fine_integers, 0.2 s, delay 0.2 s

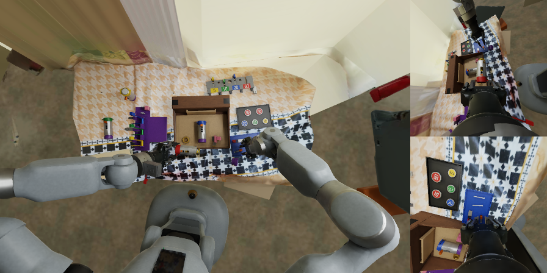R 442 -197 26, -9 18 -98, -88 -48 0, 23. L 392 78 145, 35 -43 -83, -93 -10 -34, 46. Camera 364 -40 1082, 10 2 -99, 18 -98 0
44212,-19739,2579,-26029,15441,2596,2342,39166,7787,14540,21009,-20644,8922,4595

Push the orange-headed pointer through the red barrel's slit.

44290,-19600,2142,-26016,15438,2558,0,39161,7765,14552,21007,-20645,8924,0
